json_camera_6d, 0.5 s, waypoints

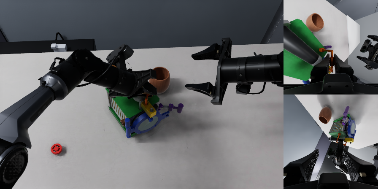R 135 -58 625, -77 -3 63, -24 94 -25, 76. L 23 -9 680, 73 24 64, 68 -30 -66, 12. Camera 719, 0 -59 -81
{"right": {"position": [0.135, -0.058, 0.625], "rotation": [0.586, 0.340, 0.736, -0.237, 0.940, -0.245], "gripper": 0.076}, "left": {"position": [0.023, -0.009, 0.680], "rotation": [-0.034, -0.923, 0.383, 0.684, -0.301, -0.664], "gripper": 0.012}}

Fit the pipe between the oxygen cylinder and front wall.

{"right": {"position": [0.135, -0.058, 0.625], "rotation": [0.586, 0.341, 0.735, -0.238, 0.940, -0.246], "gripper": 0.076}, "left": {"position": [0.022, -0.006, 0.685], "rotation": [-0.038, -0.922, 0.386, 0.687, -0.304, -0.660], "gripper": 0.027}}
